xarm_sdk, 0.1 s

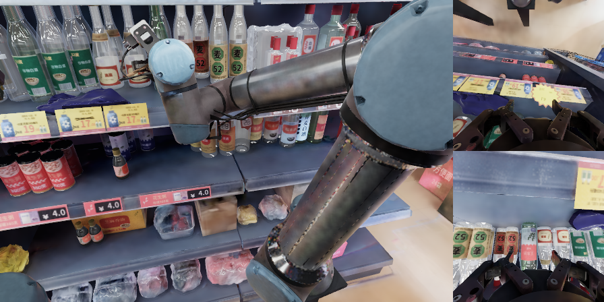R 439 -49 746, 97 -4 -24, 4 100 0, 87. L 367 361 724, 50 0 -87, 0 100 0, 88. Camera -311 30 929, 79 -29 -54, -34 -94 0
right.set_servo_cartesian([438.7, -49.0, 746.2, 180.0, 76.0, 177.7])
right.set_gripper_position(848)
left.set_servo_cartesian([367.4, 361.2, 724.4, 180.0, 29.7, 179.9])
left.set_gripper_position(850)

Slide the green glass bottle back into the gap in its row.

right.set_servo_cartesian([470.8, -50.3, 747.6, 180.2, 76.1, 177.9])
